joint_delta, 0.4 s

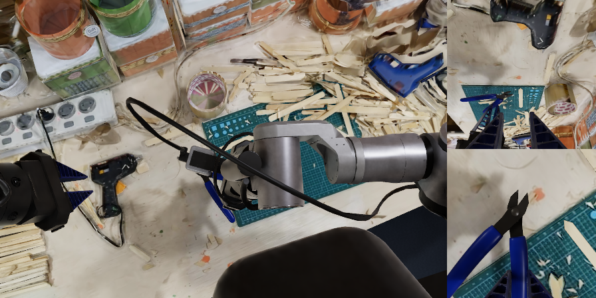R joints -47 -36 58 -115 -44 83 -70, 301 -29 62, 17 26 -95, 84 -54 0, 15. L joints -27 63 -9 -109 90 88 -38, 343 212 195, 4 -44 -90, 100 9 0, 25. Camera 152 31 1119, 19 -6 -98, -30 -95 0

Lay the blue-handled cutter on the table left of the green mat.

R475593520564533520525485 L500500500500500500500501
